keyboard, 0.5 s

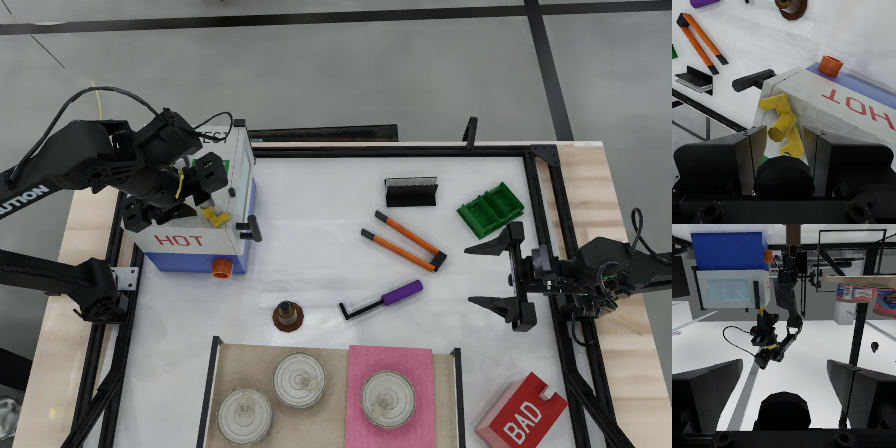R 225 828 304, -100 -2 3, -3 -2 -100, 80. L -230 776 404, 35 92 16, -88 39 -28, 29. Camera 1034, -1 90 43, 100 1 0

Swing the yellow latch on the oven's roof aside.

L> a16 i4 e11 j2 x1
